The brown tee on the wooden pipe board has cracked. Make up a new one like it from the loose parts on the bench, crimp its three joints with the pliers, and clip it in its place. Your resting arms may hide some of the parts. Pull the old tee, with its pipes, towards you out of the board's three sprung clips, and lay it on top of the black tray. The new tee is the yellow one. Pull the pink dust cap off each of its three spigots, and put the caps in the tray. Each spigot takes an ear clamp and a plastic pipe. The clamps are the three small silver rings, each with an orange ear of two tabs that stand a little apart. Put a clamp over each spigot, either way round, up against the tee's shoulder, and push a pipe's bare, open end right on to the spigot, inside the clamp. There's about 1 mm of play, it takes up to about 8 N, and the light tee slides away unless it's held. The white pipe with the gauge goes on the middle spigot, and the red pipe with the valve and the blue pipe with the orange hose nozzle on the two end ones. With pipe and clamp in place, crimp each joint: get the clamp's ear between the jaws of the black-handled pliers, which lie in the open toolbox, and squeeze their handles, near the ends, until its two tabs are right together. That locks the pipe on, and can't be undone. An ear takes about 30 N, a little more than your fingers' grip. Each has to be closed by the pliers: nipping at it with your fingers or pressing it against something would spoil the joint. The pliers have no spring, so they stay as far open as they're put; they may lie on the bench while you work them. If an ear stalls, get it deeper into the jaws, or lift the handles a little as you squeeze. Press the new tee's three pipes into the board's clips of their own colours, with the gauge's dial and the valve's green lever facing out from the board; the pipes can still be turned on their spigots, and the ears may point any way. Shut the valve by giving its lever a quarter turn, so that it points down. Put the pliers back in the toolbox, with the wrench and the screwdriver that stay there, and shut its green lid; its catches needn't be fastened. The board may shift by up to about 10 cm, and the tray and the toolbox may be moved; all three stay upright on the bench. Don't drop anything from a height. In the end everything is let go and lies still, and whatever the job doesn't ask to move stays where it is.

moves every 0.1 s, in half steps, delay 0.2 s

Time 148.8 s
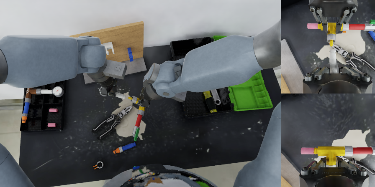C570 R497712318469595508474499403024e579572304 L474702323513599497475500403018e423561279

Le484512501
hold
hold
hold
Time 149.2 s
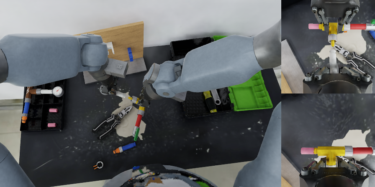C570 R497712318469595508474499403024e579572304 L475702324512599497474500403018e423562280

hold
L504502498498502500490
L506504498
L512504499
L514504497e488516507
L510504497e482518505
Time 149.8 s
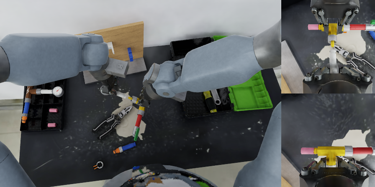C570 R497712318469595508474499403024e579572304 L475702323512599496474499404018e423563280

L508504495
L508504495
L510504495
L512506493
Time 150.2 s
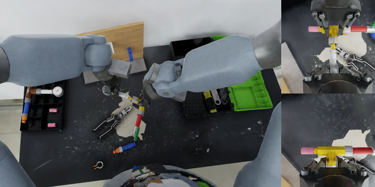C570 R497712318469595508474499403024e579572304 L477703323512599496474500404018e421565281

L512506493e490516505
L508504495e488516505
L506502496
hold
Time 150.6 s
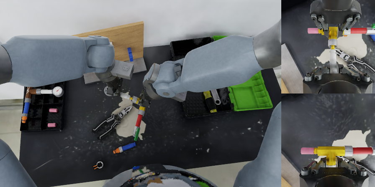C570 R497712318470595508474500404024e579572304 L479704323512599496474499404018e421566282

hold
hold
L508504497
L516506495498500498490
L520508493
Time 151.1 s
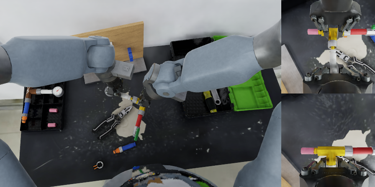C570 R497712318470595508474500404024e579572304 L480704322512599496474499403018e420567283

L518508495
R498498502 L518506495e498514508
L516504495e494514506
L510502497
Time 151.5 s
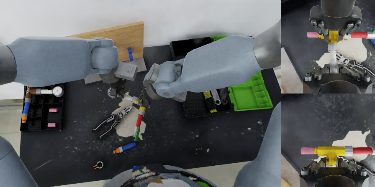C570 R497712318470595508474499404024e579572304 L483705321512599495474499404018e421569284

L512504497
L512504497
L510502497
L508502499
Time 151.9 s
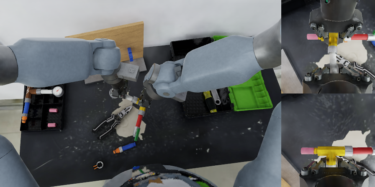C570 R497712318470595508474499403024e579572304 L484706321513599495474499403018e420570284

L502500498
L498498500
hold
hold
hold
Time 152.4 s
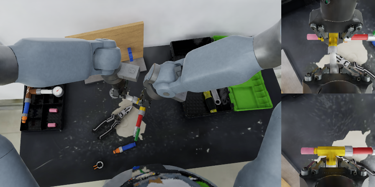C570 R497712318470595508474499403024e579572304 L484706321513599495474499403018e420570285

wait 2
L500500498500502500523
L500500498500502500523
L500500498500500500520
R506504498 L498500500500500500506
R506504498
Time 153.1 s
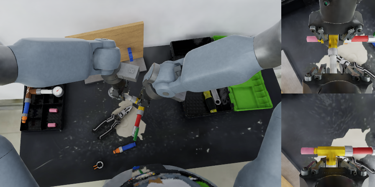C570 R496711318469595508474499403024e579572304 L484706321513599495473499404036e420570284

R506504500
R506504500
R506504498 L506470498500500498500
R506504498 L514442495498500494500
R506504498 L520434497498500494500
R506504500 L506460496495500482500
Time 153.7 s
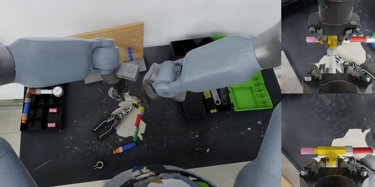C570 R496711318469595508474499403024e579572304 L485702320515599494473499404039e419569283

R506504500 L496478496492502467500
R506504496504486496490 L484490497490500465500
R506504492510470495490 L486490499490500465500
R507504488512464495490 L488490499490500465500
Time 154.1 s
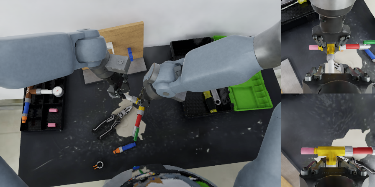C570 R497711318469595508476500403024e579572304 L486694319531595490471499404039e410569277

R505504488512464497490e494496500 L484490501490500465500
R507504488512466495490e496498500 L490496501495500480500
R507504488510466495490 L494502508498498494500
R507504488510464495490
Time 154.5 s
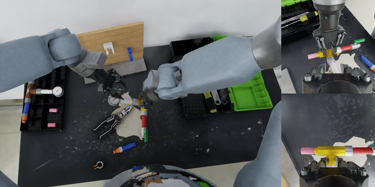C570 R497712317470595509504511401024e576570304 L484692319553583484470500404039e398578273

R505504490512466495490
R507504488512466495490
R507504488512464495490e496496498
R509504491512464495490e502500500
